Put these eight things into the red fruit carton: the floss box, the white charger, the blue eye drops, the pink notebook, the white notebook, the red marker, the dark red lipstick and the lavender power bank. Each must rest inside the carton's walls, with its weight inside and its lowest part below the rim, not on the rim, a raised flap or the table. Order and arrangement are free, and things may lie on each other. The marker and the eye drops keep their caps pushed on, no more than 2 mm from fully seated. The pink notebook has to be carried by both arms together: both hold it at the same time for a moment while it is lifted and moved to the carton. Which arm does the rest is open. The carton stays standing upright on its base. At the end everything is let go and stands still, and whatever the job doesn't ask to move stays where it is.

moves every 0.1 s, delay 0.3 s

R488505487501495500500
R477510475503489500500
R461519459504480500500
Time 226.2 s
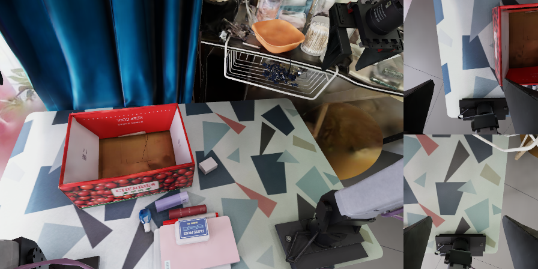C551 R585564358487587548598504520087 L408562329493588547599499517087

R452522450505474501500
R448527446503468501500
R448530447502465501500
R448532448502462501494
R448532447501461502494
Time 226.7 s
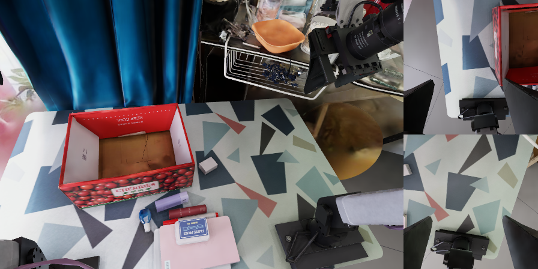C551 R566574341471585544586503551087 L408562329493588547599499517087

R448532447501460502495
R449532446500460502500
R449534445499462501500
R449536445498463500500
R450536444498466500500
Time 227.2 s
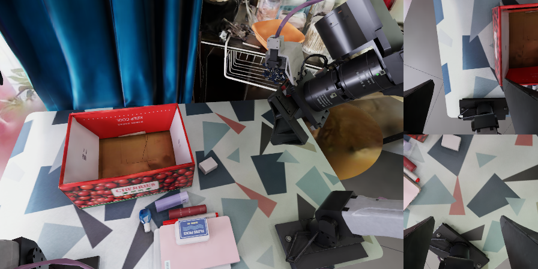C551 R544586321450583526548502588081 L408562329493588547599499517087

R451538444498469499500
R453540445498473499495
R455541447499476499495
R467548460499484498500
R477553473499491497500
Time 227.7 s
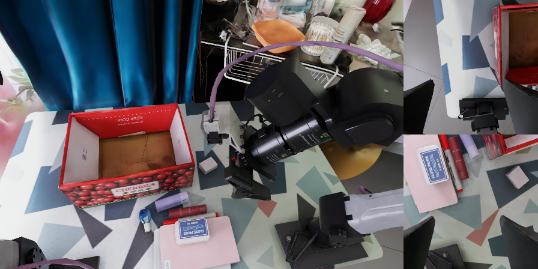C551 R519600299441581498499501600078 L408562329493588547599499517087

R490546487499497496500
R496538493499499496500
R500521497
R502511497
R502505498
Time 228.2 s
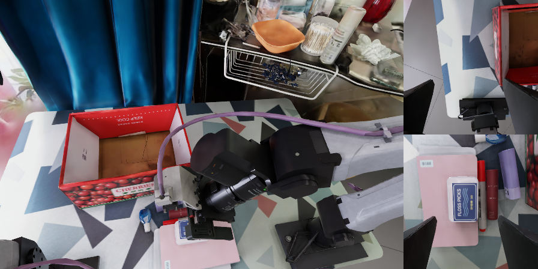C551 R507619288443581489483502599076 L408562329493588547599499517087

R501504498
R501504498
R502504498
R502504498
R501502498
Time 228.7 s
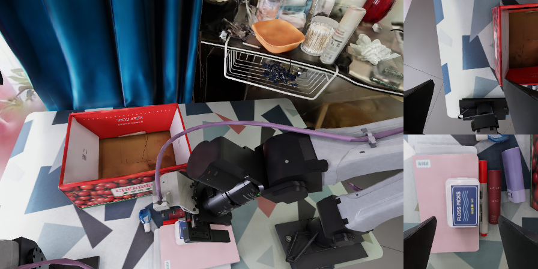C551 R508621288443582489483502599076 L408562329493588547599499517087

hold
hold
hold
hold
R498509499 L507503489504493501495
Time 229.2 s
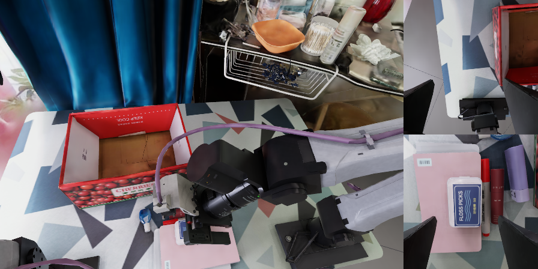C551 R508621287444582488483503599076 L408562329493588547599499517087

R497518497 L514506479508486502495
R499527497 L523510465514478502489
R500530497 L528510457518471502492
R500524499 L527514457518470499490
R500518499 L522516464518470496494
R500509500500501500494 L517516472517473494492
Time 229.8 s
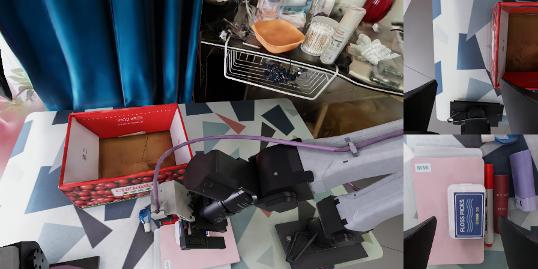C551 R506628286443581488483503598076 L415568319484583554595498530075

R500504500500501500494 L514515477517475493495
R501502501500501500489 L512511481516479491493
R501501500500500500492 L511510484515481489500
R501501501500500499484 L511508486514485487495
R501500501500500499488 L511511486511488486500
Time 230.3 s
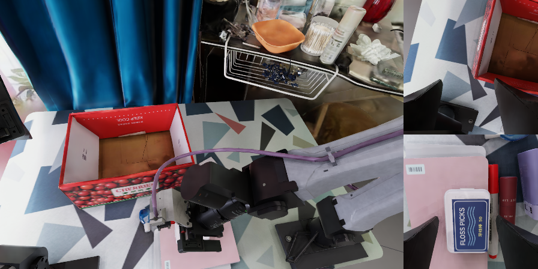C551 R506633286443581488483503599067 L426576303476572565585484550063

R501500500500500500482 L511510486510489486495
R501500500500500500487 L512510486510491486500
R500478501500498502460 L513510489507493486495
R498455502500497505460 L512509492506493486500
R497429509501495507460 L513509493503495487495
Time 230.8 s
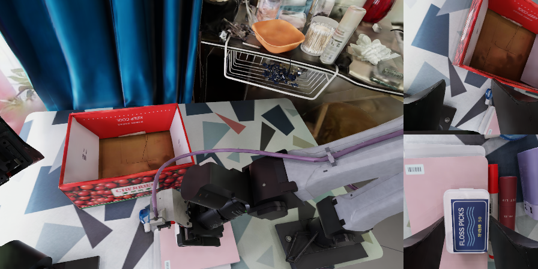C551 R506633286444582488484503599051 L434583295485568572577463552055

R488409515501493511490 L515510493502498487500
R474411531500494512490 L518511494501499488495
R466425543500494510490 L519513492499501490500
R458449553501494507490 L523515495499502495500
R452467557501494505490 L526517498499503501500
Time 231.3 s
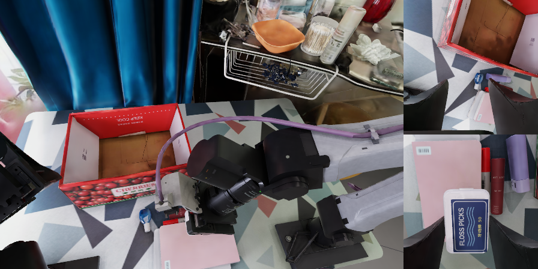C551 R508610293446583488483503599051 L441589291499570571574453548048

R449481558501493505490 L532520500499505507495
R447487559501492506490 L535522501499507511495
R448498558501491506490 L546522506501508517495
R449507557500490506490 L552522510501510524500
R456525548500490505490 L554531514502509526500
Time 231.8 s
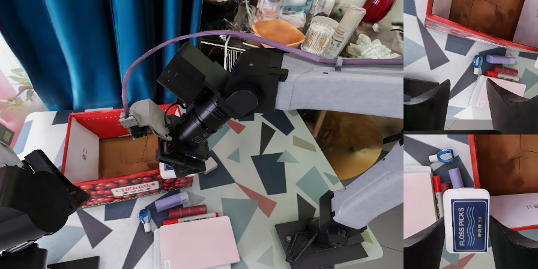C551 R490603319446583489483503599051 L456598289502574567583461541042

R462539540500490505490 L555534516502509523500
R476552523500492504490 L533541515502507518500
R487559512499493503490 L513545515502506515500
R498549502498495502490 L497537512502504510500
R503542498497496500490 L490529510501503508500
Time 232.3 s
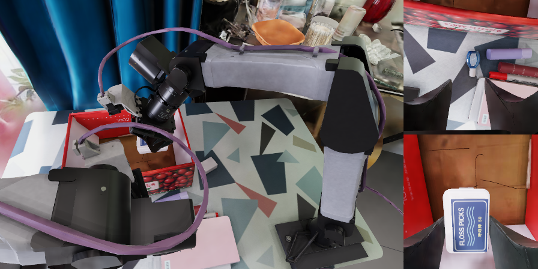C551 R475620336446583486478502597051 L477614294483574565594491534041

R501527499498497501490 L493513508502502505500
R499517500498497502490 L495504507502502504500
R499511501498498502490 L497500505502502503500
R499509500498498502490 L498499505502502503500
R500506500498498502490 L498498505502501502500
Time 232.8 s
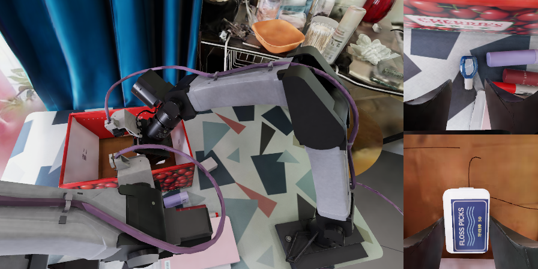C551 R475636336446583484475502597051 L477625296480573566595497532041

R500503500498498501490 L498498505502501502500
R499502501498498501490 L498499504
R499501501498498502490 L499499502
R499501501498498502490
R498499501
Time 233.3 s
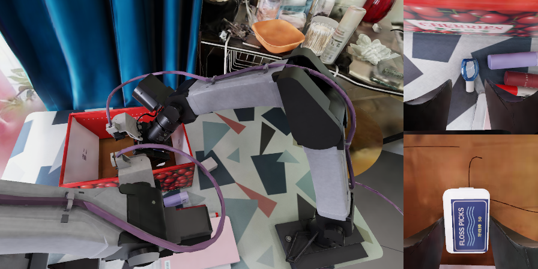C551 R475638336446583484475502597051 L476625297480572567595498530041

R498499501
R498499500
R498498501
R498498501
R498498501
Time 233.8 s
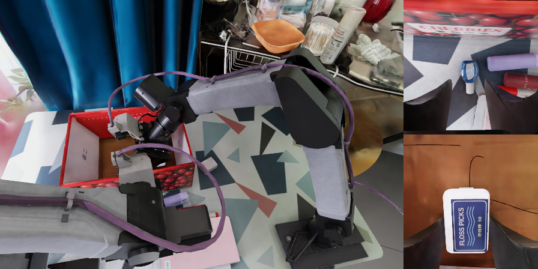C551 R475639336446582482474504596051 L476624297480571567595499530041

R499498502
R499498502
R499498501
R498498501
R498499501
R498498501
R499499501
R499499501
R499499501
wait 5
R500499500501500500515 L500510502
R500499500501500500515 L499518504
R500499500501500500513 L497525505
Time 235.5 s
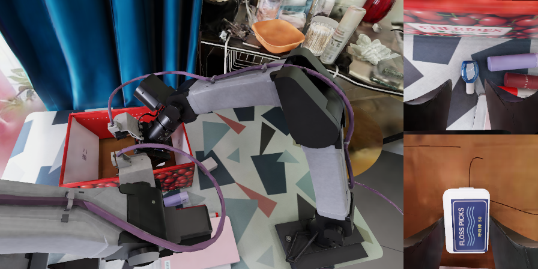C551 R475638336445582481473504596051 L476625297480571567595498530041

L496526505
R496473502502500502500 L496522504499501503500
R493448504503500504500 L496516503499502503500
R499423504503499505500 L498508502
R506406503504497507500 L499503501
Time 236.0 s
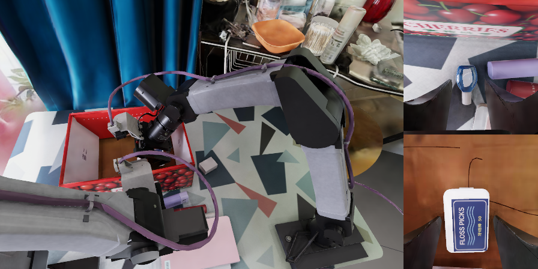C551 R475638336446582481473504596064 L476634299480571567595497532041

R528411502503492508500
R547424502501488509500
R567450501499483509500 L500501500500501501488
R574470500499479510500 L500500500500501500488
R581488495498477510494 L500500500500500500482
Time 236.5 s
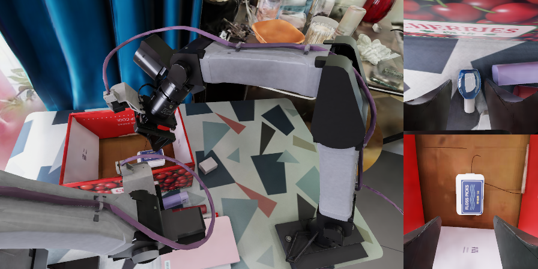C551 R486608338445581478468504595064 L475636299480571567595499530038

R580496494498475511494 L500500500500500500488
R563515491499478512495 L507480498501502497473
R546531490500480514500 L514460496502504495474
R520551484499485510500 L518434492502507493474
R500561482499489507500 L523418490502509490490
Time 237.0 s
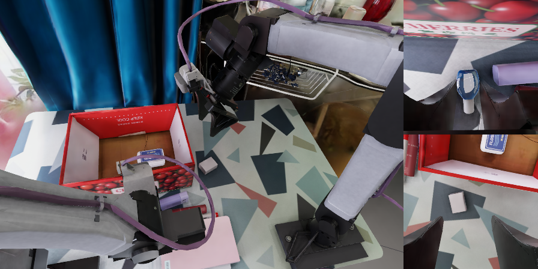C551 R518604341446576465452507588059 L475636299479571567595500530027

R494551481497494504500 L513415500502508491490
R497543477493497500500 L503418511502506492490
R499525479493498499500 L488435533502502495490
R501513482493499499500 L475450551502498497490
R502508484494499499500 L464475560500499503490
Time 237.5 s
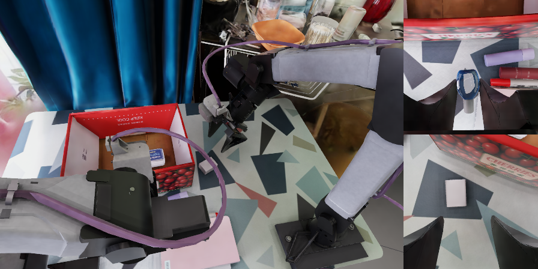C551 R520625340444573461442498581058 L475605300487571569597495523027

R503507485494500499500 L462492560498503506490
R503507485494500499500 L463512558496507508490
R503507485494500498500 L465528554493511509490
R502505488495500499500 L472548544491513509490
R501503493497500499500 L480560537491514507490
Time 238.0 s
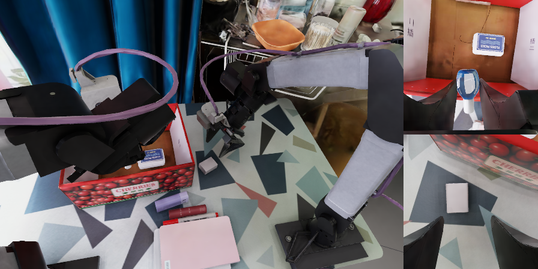C551 R520627338444572460441499581058 L462598325481568571593489535027

R501502496 L489567523491513505490
R500501498 L494567515492511503490
L500554506494508501490
L501542503495506500490
L503526503498504499490
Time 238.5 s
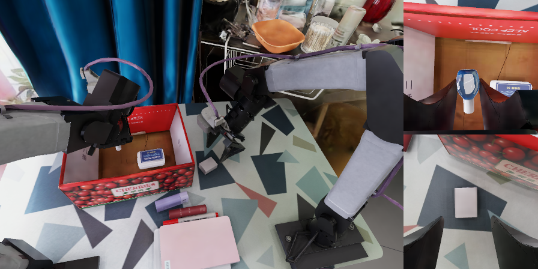C551 R520628336445571457441502581058 L452623344481570569596498528027

L503518503499503499490
L504513501499503498490
L503510501499502498490
L504506501
L504503500
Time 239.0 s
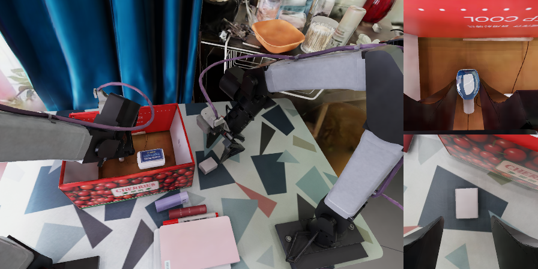C551 R520628335445571457441503581058 L451634346482571568597500525027

L504500501
L504500501
L504500501
L505500501
L504500501
L503500501
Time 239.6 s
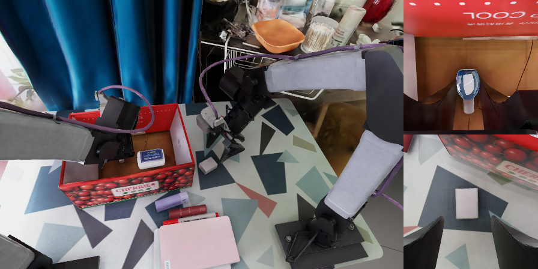C551 R520628335445571457441503581058 L451635346483572567597500525027

L502500500
hold
hold
hold
R499509499 L500499501500500500517
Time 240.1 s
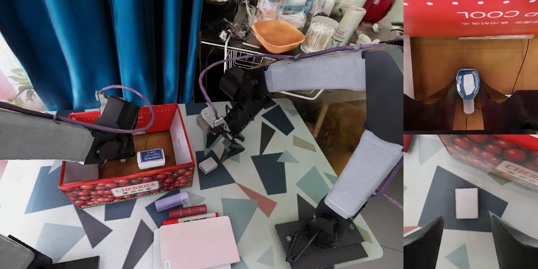C551 R520628335445571457441503581058 L452635346485572567597499524027

R497517497 L500499501500500500517
R496524494 L500499501500500500515
R496526493 L500498501
R497521494 L503476505503500499500
R499516496 L505454510505500498500
R499508498499501499494 L508427509507499496500
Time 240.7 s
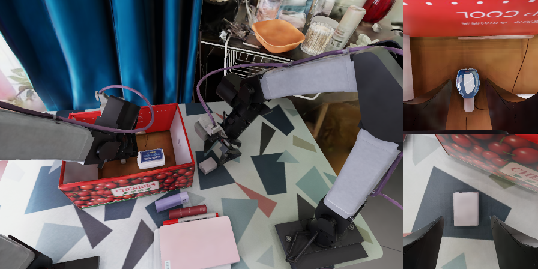C551 R519635334444571457440501580058 L452635346485572567597499524042

R500503500499501500494 L511409508509499494500
R500501500500501500489 L517412490508497492500
R500500501500501500492 L524422475507495489500
R500500501500501500484 L533441458505494486505
R500499501500500500488 L536453451505491484505
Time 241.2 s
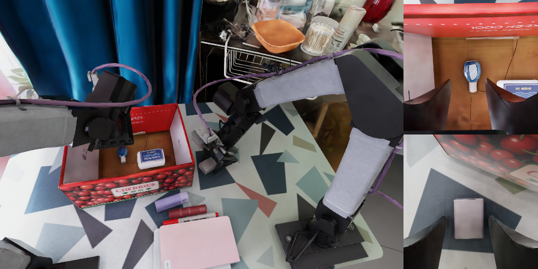C551 R518639333445571457441503580047 L453611341485575565597499524042

R500499501500500500482 L536473442503492483500
R500499501500500500488 L535487439502492483500
R499478509503502502467 L534493438502494482500
R499457515505504504468 L533498437500496483500
R502432519506507504468 L533499438499498483500
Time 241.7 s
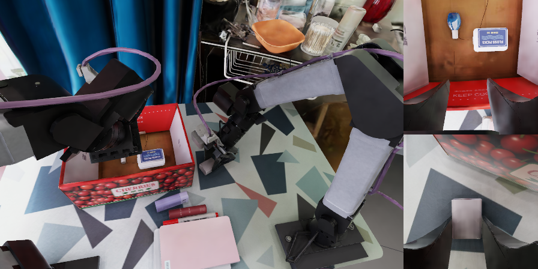C551 R518639333445571456441504580033 L468600315498578562596485522047

R504412526508509506490 L534499438499500483500
R498407525508511506490 L530516444499500485492
R490410521507511505490 L527532450498500487492
R465432511505510504490 L515545472499497491495
R445451503503509502490 L506550489500495495500
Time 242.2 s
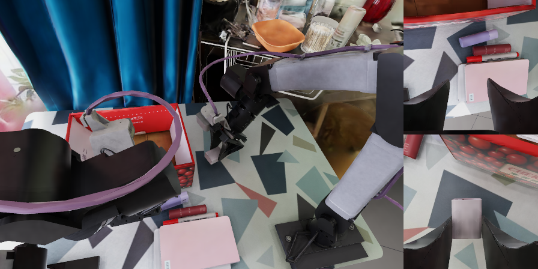C551 R521618335442571460447504584033 L482603289518580558595470512044

R431471492499509500490 L497543500502494498500
R425485490497511499490 L494533501502496500500
R427497491496514497490 L496516502503498500500
R428500491496515496490 L497506502503499501500
R429506491497516497490 L498501502503499500500
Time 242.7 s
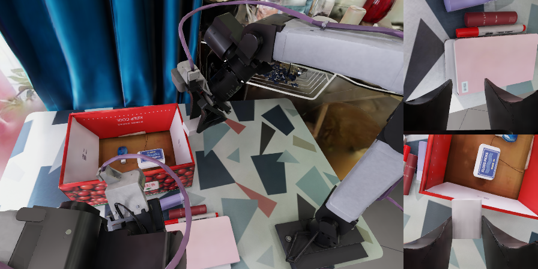C551 R498600336436569468452497588033 L487622282523580555592463515040

R430514492498517498490 L498500502
R444536490498516496490 L498500502
R455554489498515495490 L498500502
R472562491498512495490 L499500502
R486566492498509495490 L499499502
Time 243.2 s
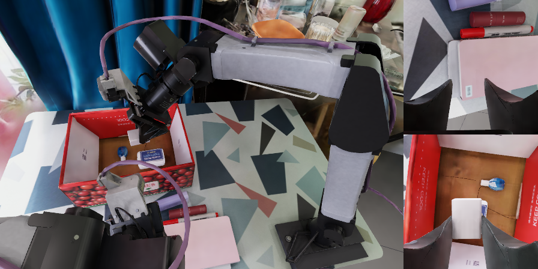C551 R467608329433569473463501593033 L486623282523580556592463515040

R496556495499507495490
R499543497500505496490
R499526499501503498490
R499517500
R499513500
